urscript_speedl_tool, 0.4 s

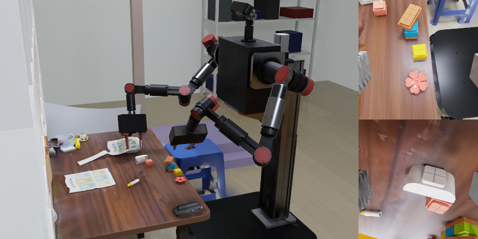R -222 833 1895, 9 90 -43, 78 20 59, 70. L 16 721 1640, -17 73 66, 97 0 25, 69. Camera 904, 0 34 94, 100 0 0

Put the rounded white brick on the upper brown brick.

speedl(in_tool([-0.064, 0.026, 0.052, -0.22, -0.19, 0.51]), a=5) # right
rq_move(1) # right
speedl(in_tool([0.000, 0.000, 0.000, 0.00, 0.00, 0.00]), a=5) # left
rq_move(5) # left
